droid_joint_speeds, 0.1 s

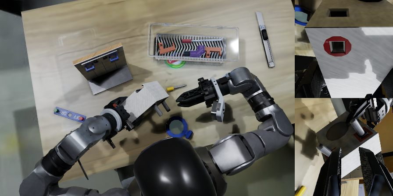R joints 3 -55 -3 -1 19 -73 60, 166 -120 144, 15 97 -18, 41 11 90, 20. L joints -73 65 -46 -37 93 -60 9, 213 5 128, 12 -68 -72, 98 18 0, 60. Camera 100 19 931, 15 -8 -99, -46 -89 0

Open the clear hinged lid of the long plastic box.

[0.37, 0.17, -0.19, -0.05, -0.11, 0.07, -0.13, 0.74, 0.21, 0.13, 0.11, 0.21, -0.22, 0.17, 0.14, 0.77]
